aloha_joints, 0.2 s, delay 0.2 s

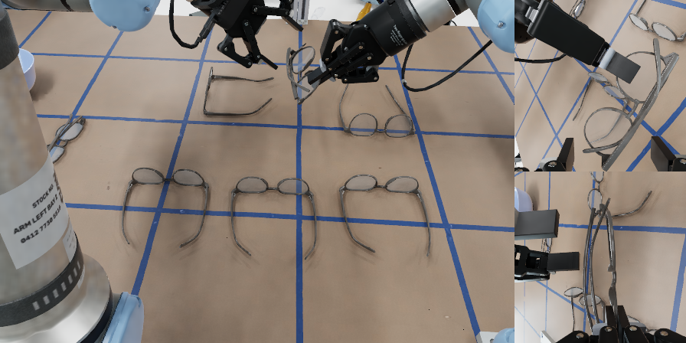R joints 93 -81 119 -131 -43 -1, 464 -14 179, -1 74 -67, 9 -67 -74, 4. L joints -91 -100 -117 -40 44 -221, 525 38 199, 14 -73 -67, -52 52 -68, 70. Camera -134 47 572, 69 4 -72, 6 -100 1
[-1.584, -1.748, -2.046, -0.695, 0.759, -3.856, 0.80, 1.627, -1.419, 2.078, -2.287, -0.742, -0.018, 0.05]

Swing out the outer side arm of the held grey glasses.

[-1.542, -1.631, -2.170, -0.740, 0.740, -3.298, 0.23, 1.627, -1.419, 2.078, -2.287, -0.742, -0.018, 0.00]
